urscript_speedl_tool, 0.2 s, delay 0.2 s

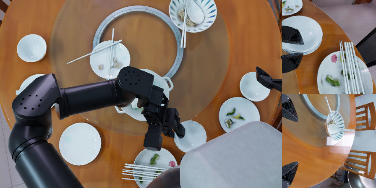R 431 787 272, -32 58 75, 92 0 39, 92. L 135 919 23, 39 83 -40, -89 45 6, 19. Camera 1002, 0 98 20, 100 0 0

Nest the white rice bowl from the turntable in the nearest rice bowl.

speedl(in_tool([0.000, 0.000, 0.000, 0.00, 0.00, 0.00]), a=5) # right
rq_move(0) # right
speedl(in_tool([0.026, -0.008, -0.050, -0.01, 0.00, -0.01]), a=5) # left
rq_move(199) # left
